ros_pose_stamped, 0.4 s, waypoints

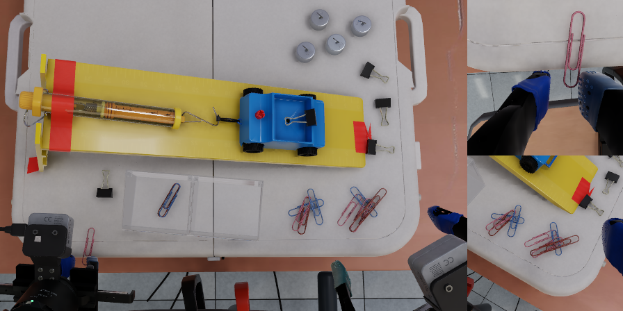R 195 -175 142, 69 37 -62, 49 -87 3, 99. L 163 172 8, 35 -2 -94, -6 -100 0, 22. Camera 204 -35 638, 16 3 -99, 1 -100 -2
right_pose: {position: {x: 0.1948, y: -0.1754, z: 0.1424}, orientation: {x: -0.868, y: -0.235, z: -0.426, w: 0.101}}
right_gripper: {position: 0.0987}
left_pose: {position: {x: 0.1633, y: 0.1715, z: 0.0085}, orientation: {x: 0.983, y: -0.028, z: 0.180, w: 0.005}}
left_gripper: {position: 0.0217}

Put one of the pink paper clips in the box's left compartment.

right_gripper: {position: 0.0986}
left_pose: {position: {x: 0.1653, y: 0.1676, z: 0.0085}, orientation: {x: 0.983, y: -0.029, z: 0.180, w: 0.012}}
left_gripper: {position: 0.0065}
